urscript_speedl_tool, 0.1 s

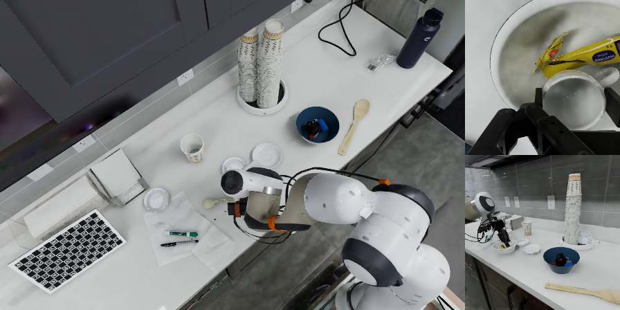R 27 1196 445, 21 93 30, -98 19 9, 65. Camera 1241, -4 90 44, 100 5 0

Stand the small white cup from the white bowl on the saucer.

speedl(in_tool([0.000, 0.000, 0.000, -0.04, 0.00, 0.01]), a=5)
rq_move(184)
